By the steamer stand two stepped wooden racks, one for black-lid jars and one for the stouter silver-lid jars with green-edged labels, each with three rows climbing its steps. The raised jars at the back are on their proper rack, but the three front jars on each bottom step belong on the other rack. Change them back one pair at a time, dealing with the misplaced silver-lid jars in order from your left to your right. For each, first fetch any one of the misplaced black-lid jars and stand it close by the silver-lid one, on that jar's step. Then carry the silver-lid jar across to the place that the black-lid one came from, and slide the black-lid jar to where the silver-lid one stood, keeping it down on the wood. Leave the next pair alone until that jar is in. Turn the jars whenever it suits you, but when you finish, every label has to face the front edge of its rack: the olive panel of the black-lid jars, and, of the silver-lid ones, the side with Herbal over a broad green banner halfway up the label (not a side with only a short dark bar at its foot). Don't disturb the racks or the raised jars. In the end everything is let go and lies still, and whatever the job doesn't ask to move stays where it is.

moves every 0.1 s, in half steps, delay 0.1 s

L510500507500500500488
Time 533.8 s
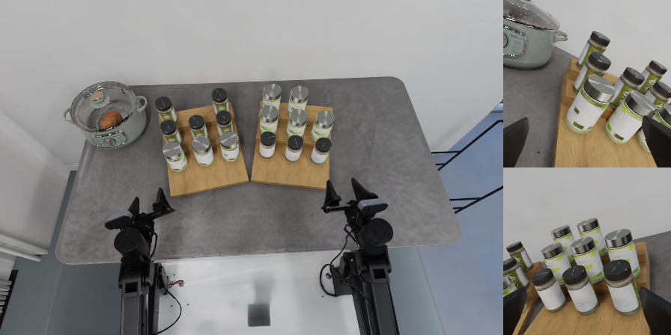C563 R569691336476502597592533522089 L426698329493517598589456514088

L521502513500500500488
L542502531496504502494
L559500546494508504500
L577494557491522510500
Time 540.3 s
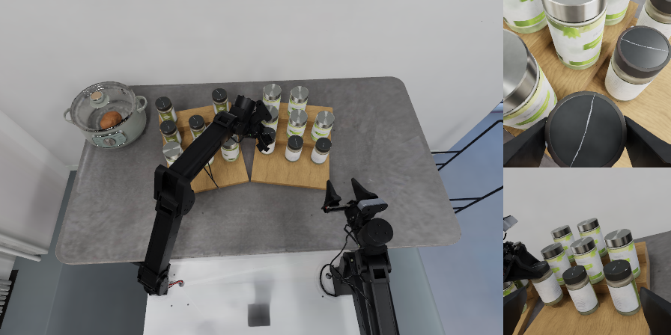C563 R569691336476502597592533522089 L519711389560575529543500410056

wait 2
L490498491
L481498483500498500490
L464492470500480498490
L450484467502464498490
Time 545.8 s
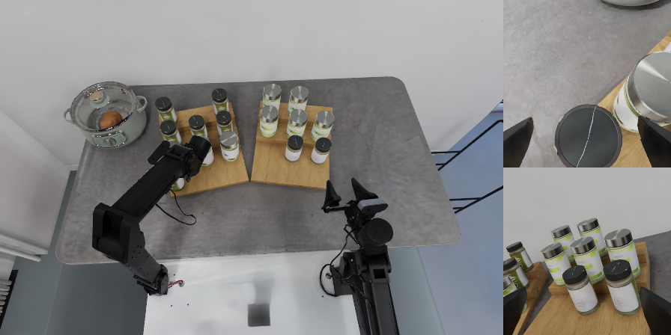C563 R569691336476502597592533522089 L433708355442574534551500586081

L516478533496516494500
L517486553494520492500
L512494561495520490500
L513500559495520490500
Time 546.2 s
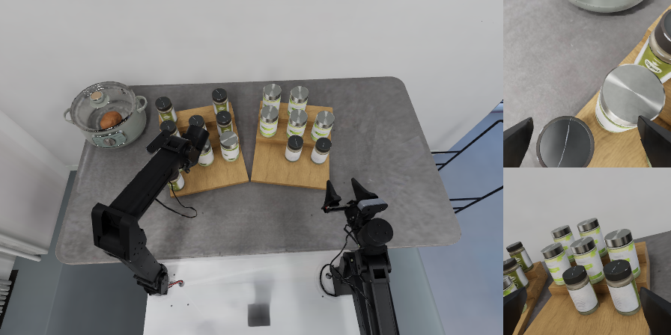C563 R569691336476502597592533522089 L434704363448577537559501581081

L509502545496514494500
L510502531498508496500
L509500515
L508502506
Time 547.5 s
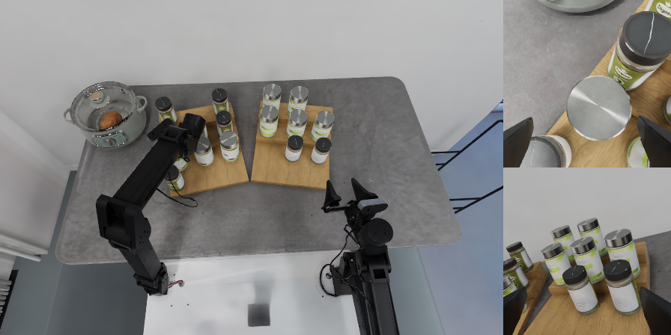C563 R569691336476502597592533522089 L435704370452579539564500577081

hold
L495504512
L491508521
L486520531
L486530535
L490540525
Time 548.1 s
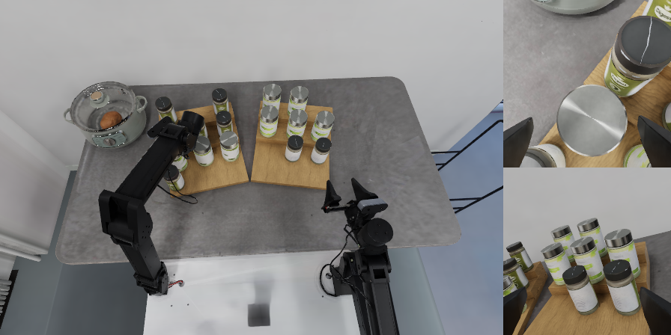C563 R569691336476502597592533522089 L433708375452579539564500577081

L493544516
L498536506
L498528504
L500512502
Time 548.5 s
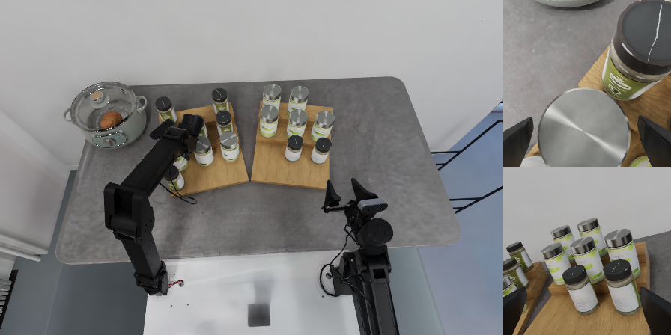C563 R569691336476502597592533522089 L433715377453579539564500577081

L498504500
L498498500500500500460
L498498500500500500460
L498496500500500500460
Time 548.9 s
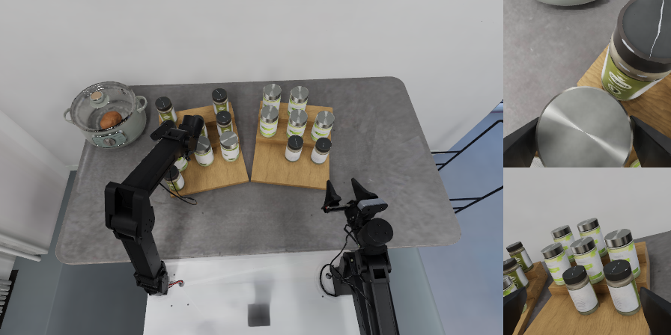C563 R569691336476502597592533522089 L433715377453579539564500577065

L500494500500500500460
L500484500500500500460
L498474500500500500460
L496468500
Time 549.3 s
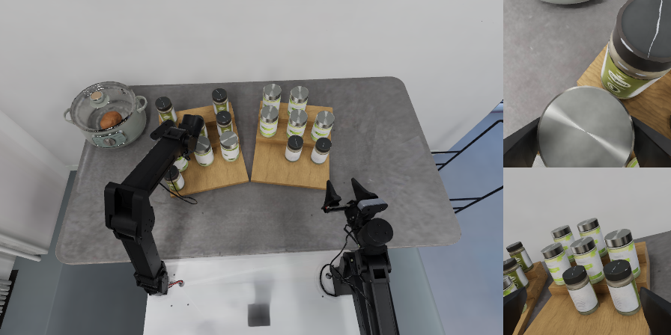C563 R569691336476502597592533522089 L433714377454580539564500577065

L496468500
L494476498
L494484500
L494490500
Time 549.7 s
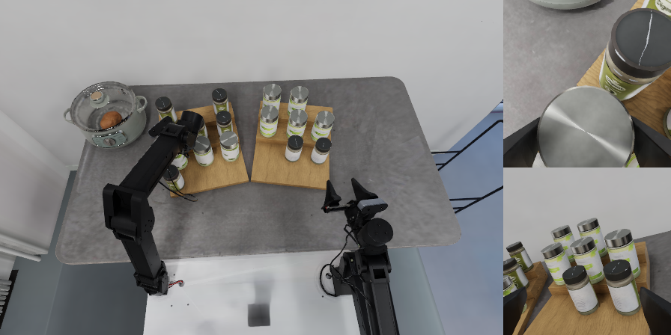C563 R569691336476502597592533522089 L433711377454580538564501577065

L494490500
L496490502
L496490502
L496490502
L496492500
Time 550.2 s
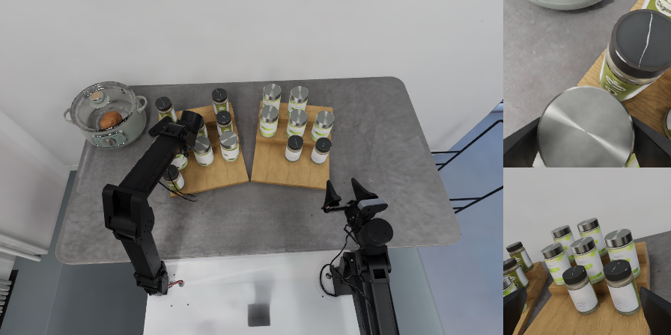C563 R569691336476502597592533522089 L433710377454580539564500577065

L496494500
L496498500
hold
hold
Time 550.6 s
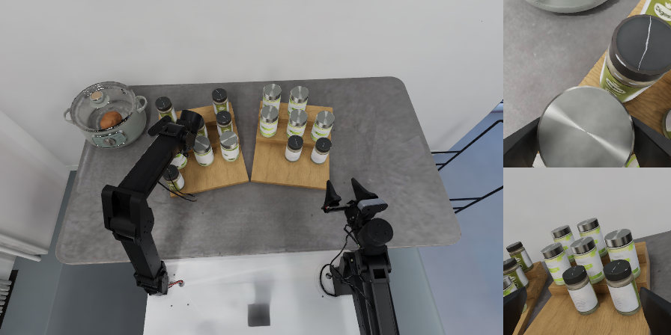C563 R569691336476502597592533522089 L433710377453579539564500577065

hold
hold
L512500493
L525498487500504500490
L546496475500520500490
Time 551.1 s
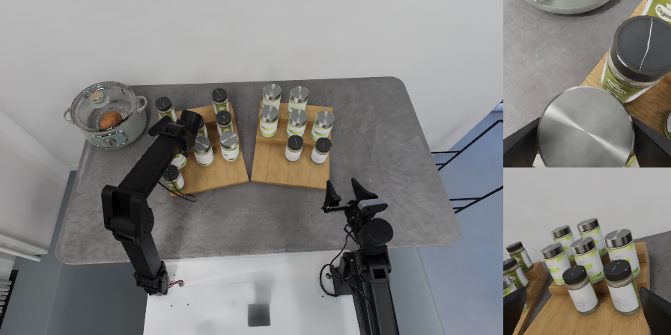C563 R569691336476502597592533522089 L434710376453579539565501576065

L562494466500536500490
L566494464500548500490
L566496468500554498490
L570500466500562496490
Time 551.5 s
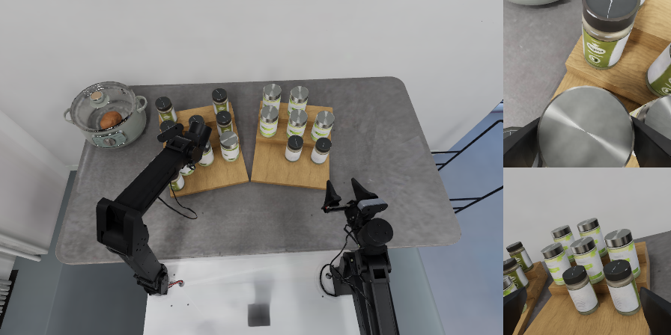C563 R569691336476502597592533522089 L445708368464578550582502557065

L578500463500568496490
L590500465500574496490
L598498470500578496490
L605498482500580496490
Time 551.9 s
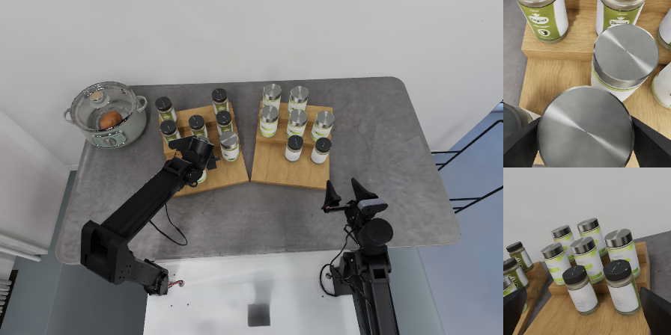C563 R569691336476502597592533522089 L459708360488579560599502516065

L609496492500580496490
L608496506500578496490
L609496516500580496490
L607494528502580494490
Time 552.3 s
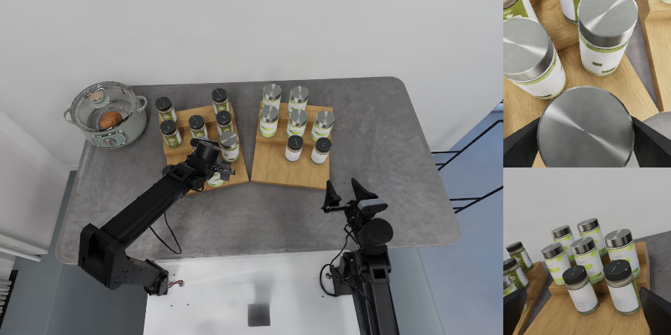C563 R569691336476502597592533522089 L476709360516580557595502469065

L606490534502582494490
L600490538502580494490
L596492536500582494490
L592496531498578494490
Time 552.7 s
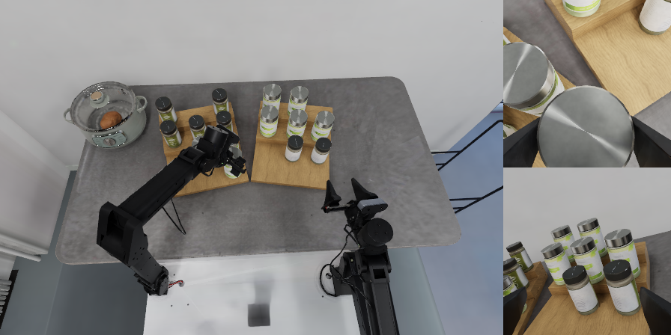C563 R569691336476502597592533522089 L492708368541580544571503429065

L590496531498572494490
L596496542498550494490
L599496552496530494490
L587500547496516494490
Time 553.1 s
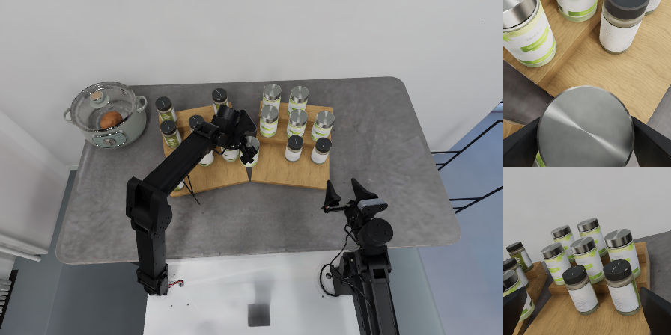C563 R569691336476502597592533522089 L507707380551580531547504412065

L576506533494510492490
L559510525492506492490
L551510521492504494490
L537518512494504494490
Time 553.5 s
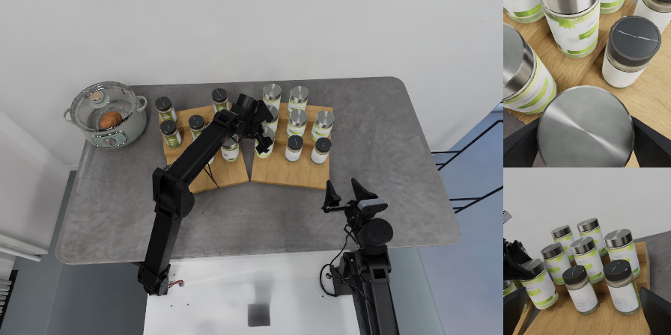C563 R569691336476502597592533522089 L517708387553580530544504410065

L528524504494504494490
L522524497494504494490
L520522497496504492490
L518516497498504492490
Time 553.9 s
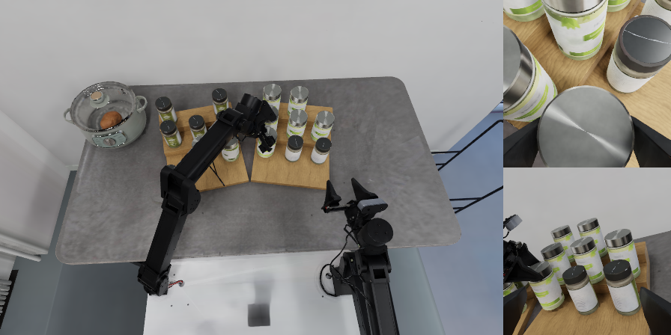C563 R569691336476502597592534522089 L519714389552581529545503411065

L516510495498504492490
L512500497499504490522
L506500498499504490522
L508500494496504492518
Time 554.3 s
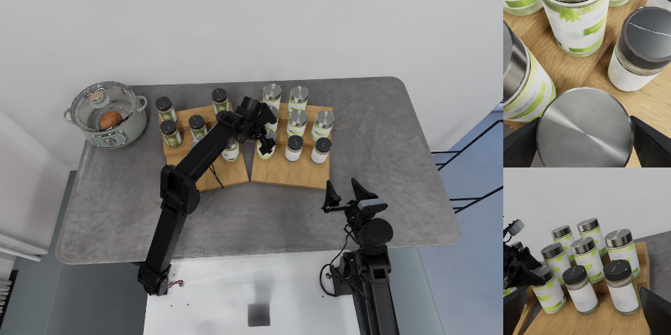C563 R569691336476502597592534522089 L519715389552580529545503411076

L510500493494506492500
L513502491494506494500
L513502489494506494500
L513506489494506494500
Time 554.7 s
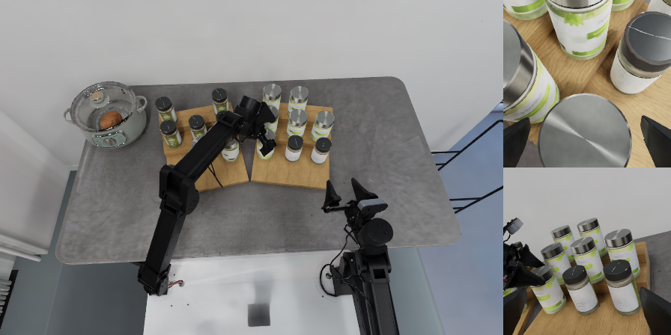C563 R569691336476502597592534522089 L519714390553580530545504411086

L513508489494506494500
L511506491496504496500
L506504496
L504504498
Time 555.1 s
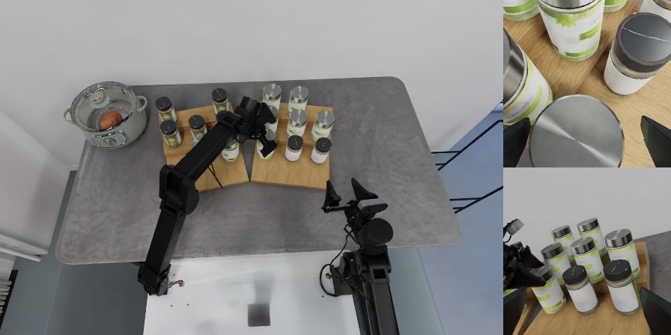C563 R569691336476502597592534522089 L520715388555579528544501410086

hold
hold
hold
hold
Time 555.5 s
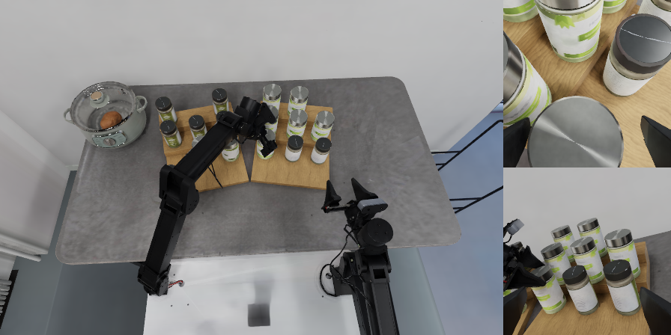C563 R569691336476502597592534522089 L520715388555579527544501410086

L498490502
L498476502
L486466493
L475462487
L448466471500494498500
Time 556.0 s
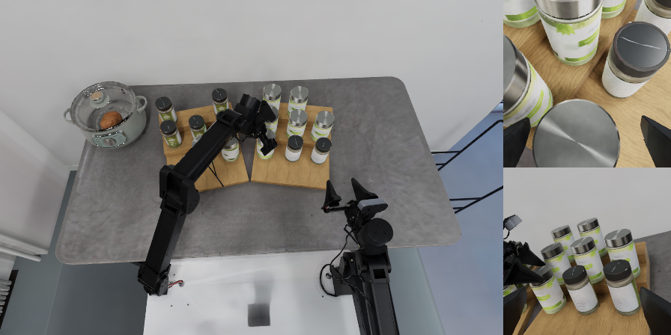C563 R569691336476502597592534522089 L519711388555579527543500410086

L428466460502490494500
L414470457509478488500
L406474456513468485500
L402480456515460483500
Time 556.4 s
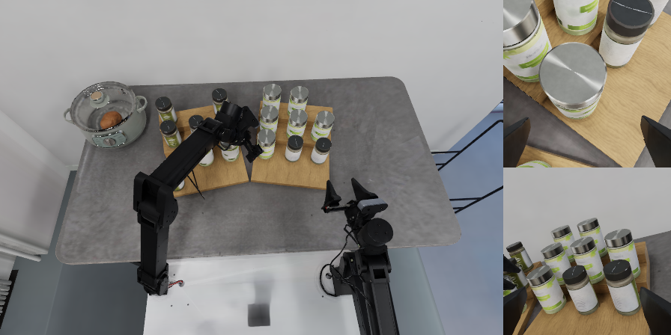C563 R569691336476502597592534522089 L503708377555577533553499415086

L402480460519458483500
L400482460519456483500
L398484460519456483500
L396484460521456485500
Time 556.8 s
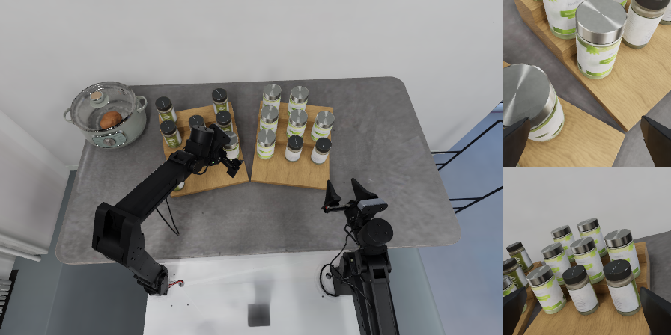C563 R569691336476502597592534522089 L483708366551567553573499432086

L394486458521456487500
L392486456523456487500
L390488456523454489500
L389488453523454491500
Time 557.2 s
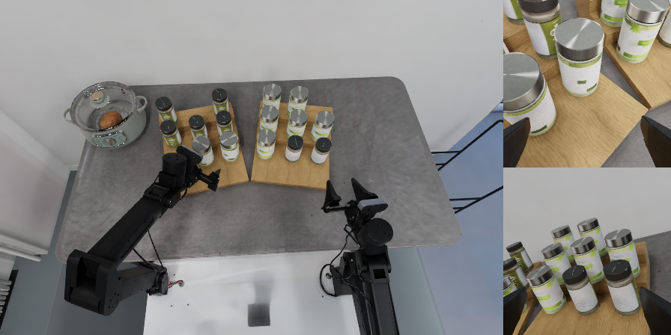C563 R569691336476502597592534522089 L463708356539557573589499453086

L387490453525454491500
L393492454522460493500
L399492454518466497500
L416492461512478499500
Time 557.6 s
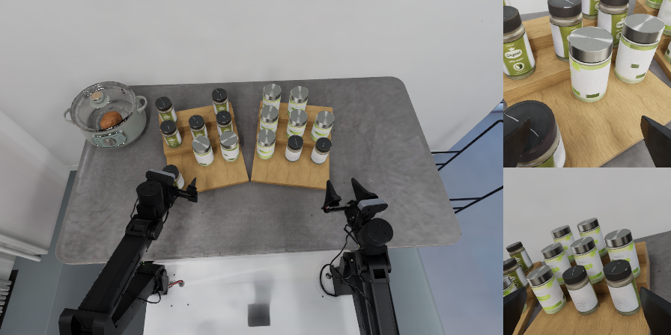C563 R569691336476502597592534522089 L442707347519545587598500478086

L434498464506490498500
L459500474
L477498483
L490496491
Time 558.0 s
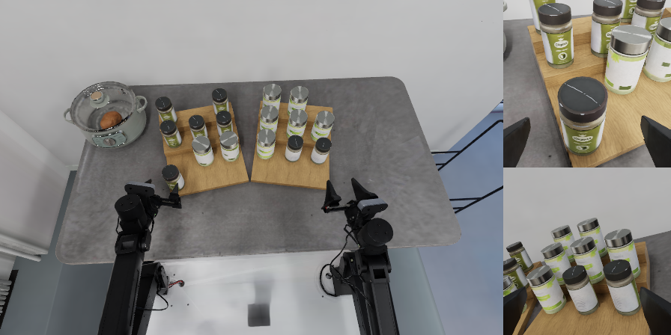C563 R569691336476502597592534522089 L433708342516543589599499483086

L498496496
L500496498
L498496498
L496494498
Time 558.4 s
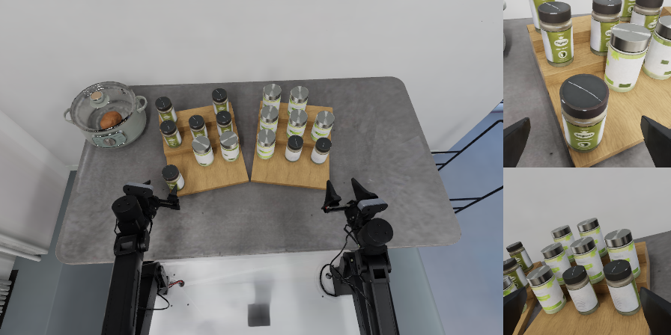C563 R569691336476502597592534522089 L433708341517543589598499482086

L498494498
L498496500
hold
hold
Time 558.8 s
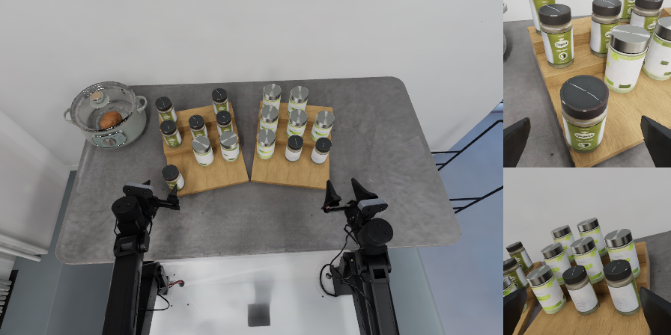C563 R569691336476502597592534522089 L432707341516543589598499482086

hold
L500512504
L501526510
L504560526
L506580540
L505576548506496500500
